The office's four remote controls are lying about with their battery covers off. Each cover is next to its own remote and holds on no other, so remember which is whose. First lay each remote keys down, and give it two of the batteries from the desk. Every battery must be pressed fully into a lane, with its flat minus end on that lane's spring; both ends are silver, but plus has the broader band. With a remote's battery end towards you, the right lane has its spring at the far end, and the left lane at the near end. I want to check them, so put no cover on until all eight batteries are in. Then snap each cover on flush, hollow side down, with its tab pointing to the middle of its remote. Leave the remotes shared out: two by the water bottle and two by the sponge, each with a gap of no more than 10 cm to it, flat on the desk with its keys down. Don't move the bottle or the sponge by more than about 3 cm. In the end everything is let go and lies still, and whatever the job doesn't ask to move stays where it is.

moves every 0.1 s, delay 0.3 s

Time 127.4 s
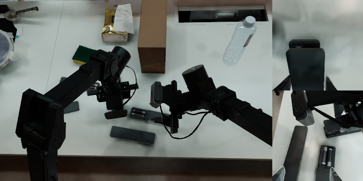C564 R499687320421561505511506599055 L470709341498600494401497489037

L501503500
L501503500
L500504500
L500505500
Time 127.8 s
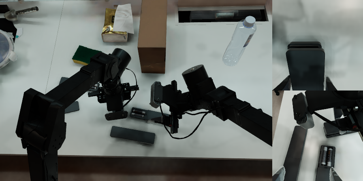C564 R499687320421561505511506599055 L470709342499600495401498489037

L501504500501500500514
L501503500501500500514
L500501500500500500511
hold
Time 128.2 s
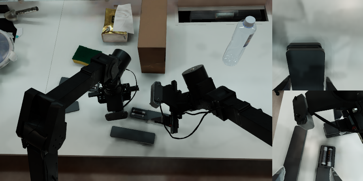C564 R499687320421561505511506599055 L470710342499600495401498489039

L501486500
L501472500
L501480496500500499489
L501494491500500499489
